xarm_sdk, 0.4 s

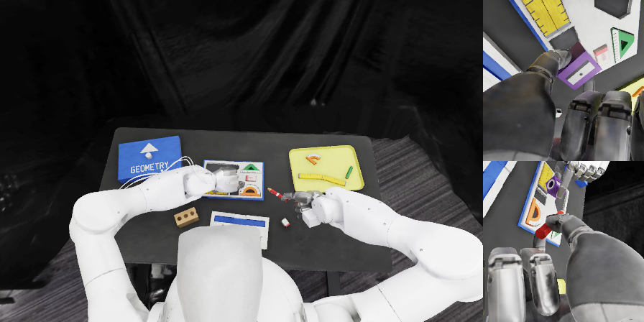R 396 -182 174, 13 89 -43, -11 44 89, 11, tips -40 -87 194, -40 -103 194, -22 -77 99, -3 -78 93, 16 -85 82. L 485 4 89, 41 -12 -90, 23 -94 24, 31, tips -49 73 197, -50 114 197, -28 75 100, -8 77 94, 9 86 86. Camera 78 -28 1154, 43 -1 -90, -1 -100 0
right.set_servo_cartesian([396.1, -182.2, 173.7, 115.8, 8.8, 176.0])
right.set_gripper_position(98)
right.move_thumb(-40.3, -86.8, 194.0)
right.move_index(-39.9, -103.5, 194.1)
right.move_middle(-22.3, -77.1, 98.7)
right.move_ring(-2.7, -78.1, 93.0)
right.move_little(15.9, -85.0, 82.5)
left.set_servo_cartesian([484.9, 3.8, 89.3, 165.3, -21.2, 19.3])
left.set_gripper_position(277)
left.move_thumb(-48.6, 72.9, 197.4)
left.move_index(-50.2, 114.0, 197.2)
left.move_middle(-27.6, 74.9, 99.9)
left.move_ring(-7.9, 76.9, 94.0)
left.move_little(9.4, 85.9, 86.2)

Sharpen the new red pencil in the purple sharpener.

right.set_servo_cartesian([396.3, -182.0, 174.0, 115.8, 8.8, 176.0])
right.set_gripper_position(0)
right.move_thumb(-40.5, -86.3, 194.3)
right.move_index(-39.8, -103.2, 194.0)
right.move_middle(-22.3, -77.2, 98.6)
left.set_servo_cartesian([485.7, 2.2, 81.4, 169.4, -22.6, 12.1])
left.set_gripper_position(204)
left.move_thumb(-48.8, 72.5, 197.5)
left.move_index(-50.1, 113.7, 197.2)
left.move_ring(-7.8, 76.8, 94.2)
left.move_little(9.4, 86.0, 86.1)
